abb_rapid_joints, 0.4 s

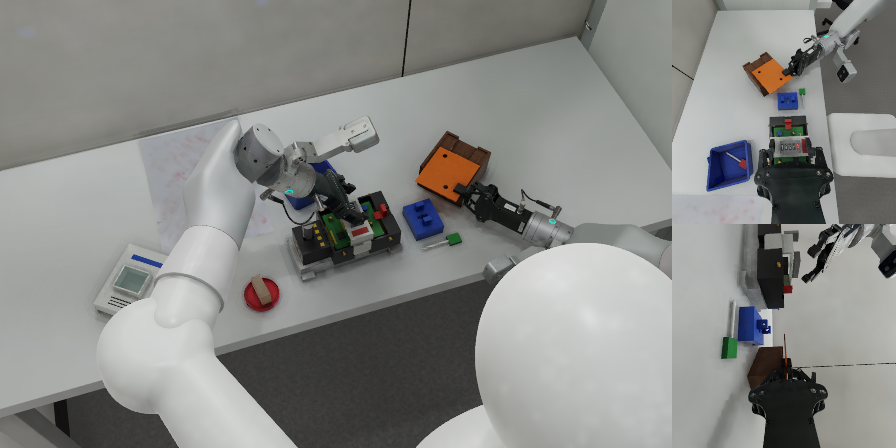R joints 59 50 -109 -66 -17 -14 -48, 566 -192 70, 75 66 -1, 1 0 100, 2. L joints -86 21 97 -52 -51 18 -61, 556 19 137, 4 -64 -76, -100 -7 0, 56. Camera -76 235 1119, 51 -15 -84, -28 -96 0
T_ROB_R: MoveAbsJ [58.7,49.6,-108.8,-65.8,-16.9,-14.2,-48.3], vmax, fine, tool0;
T_ROB_R: g_MoveTo 2.5;
T_ROB_L: MoveAbsJ [-86.3,21.3,97.4,-52.3,-50.8,18.2,-60.6], vmax, fine, tool0;
T_ROB_L: g_MoveTo 56.4;

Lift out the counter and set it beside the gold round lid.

T_ROB_R: MoveAbsJ [58.5,51.7,-109.3,-65.7,-17.7,-15.6,-49.9], vmax, fine, tool0;
T_ROB_R: g_MoveTo 0.0;
T_ROB_L: MoveAbsJ [-84.8,21.0,97.7,-51.5,-50.4,16.9,-59.8], vmax, fine, tool0;
T_ROB_L: g_MoveTo 56.0;
